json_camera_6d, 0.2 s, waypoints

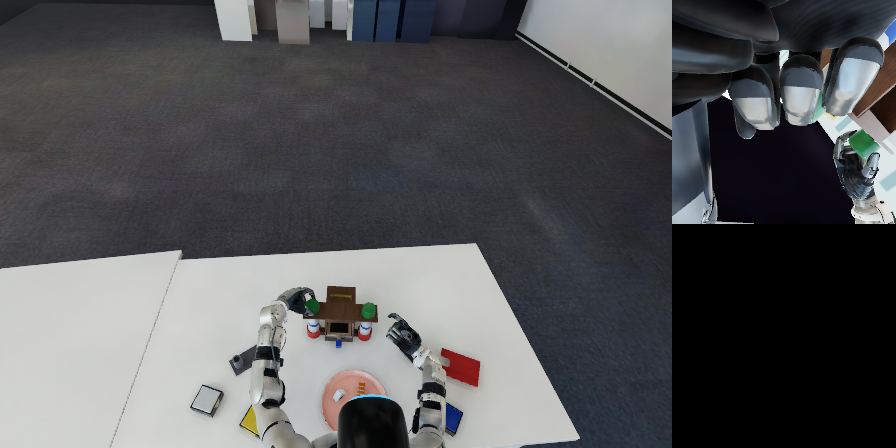R 168 285 1010, -54 -48 -69, 45 53 -72, 48, tips -16 -66 127, -16 -128 125, -1 -82 78, 13 -84 73, 29 -89 66. L -72 249 1079, 79 45 41, 5 -73 68, 38, tips 19 65 135, 18 116 134, 20 80 82, 32 83 74, 44 86 63. Camera 1125, 3 -68 -73
{"right": {"position": [0.168, 0.285, 1.010], "rotation": [-0.711, 0.699, 0.077, 0.447, 0.534, -0.718], "gripper": 0.048, "thumb": [-0.016, -0.066, 0.127], "index": [-0.016, -0.128, 0.125], "middle": [-0.001, -0.082, 0.078], "ring": [0.013, -0.084, 0.073], "little": [0.029, -0.089, 0.066]}, "left": {"position": [-0.072, 0.249, 1.079], "rotation": [-0.605, 0.521, 0.602, 0.053, -0.728, 0.684], "gripper": 0.038, "thumb": [0.019, 0.065, 0.135], "index": [0.018, 0.116, 0.134], "middle": [0.020, 0.080, 0.082], "ring": [0.032, 0.083, 0.074], "little": [0.044, 0.086, 0.063]}}

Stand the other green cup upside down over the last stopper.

{"right": {"position": [0.167, 0.284, 1.009], "rotation": [-0.708, 0.702, 0.080, 0.445, 0.531, -0.721], "gripper": 0.052, "thumb": [-0.016, -0.067, 0.127], "index": [-0.016, -0.128, 0.125], "middle": [-0.001, -0.082, 0.078], "ring": [0.013, -0.084, 0.073], "little": [0.029, -0.089, 0.066]}, "left": {"position": [-0.072, 0.251, 1.081], "rotation": [-0.612, 0.518, 0.598, 0.050, -0.729, 0.683], "gripper": 0.000, "thumb": [0.019, 0.065, 0.135], "index": [0.018, 0.116, 0.134], "middle": [0.020, 0.080, 0.082], "ring": [0.032, 0.083, 0.074], "little": [0.044, 0.086, 0.063]}}
